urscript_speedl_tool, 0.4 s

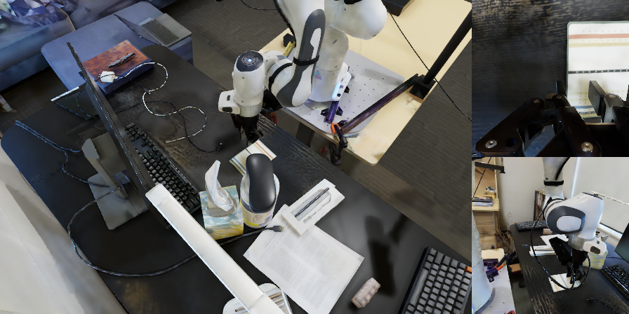R 33 879 619, 0 100 -1, 64 -1 -77, 31. Camera 951, 0 85 53, 100 0 0

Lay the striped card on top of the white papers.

speedl(in_tool([0.003, -0.001, 0.045, 0.00, 0.00, 0.00]), a=5)
rq_move(163)
